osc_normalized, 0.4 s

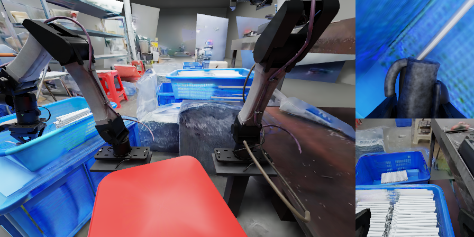R 279 -244 846, 93 -9 -36, -10 -100 0, 87. L 3 585 372, -15 16 -97, 93 37 -8, 36. Camera -427 -3 704, 89 4 -45, 4 -100 0

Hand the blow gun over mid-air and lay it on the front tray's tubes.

[0.000, 0.000, 0.000, 0.000, 0.000, 0.000, -0.95, 0.003, 0.010, 0.090, 0.024, 0.008, 0.000, 1.00]
